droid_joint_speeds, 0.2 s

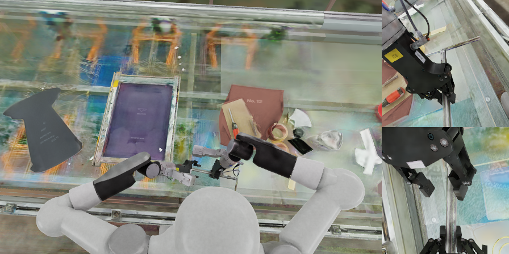R joints 105 40 -109 -108 79 58 29, 330 -39 139, -11 33 -94, 97 -18 -17, 14. L joints -59 65 73 -124 -24 18 -38, 332 33 155, 17 -75 -64, -89 16 -43, 44. Camera 23 53 1254, 43 1 -90, 6 -100 1

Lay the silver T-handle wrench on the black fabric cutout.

[0.00, 0.00, 0.00, 0.00, 0.00, 0.00, 0.00, 1.00, 0.02, -0.10, 0.03, 0.04, 0.04, 0.04, 0.04, 0.38]
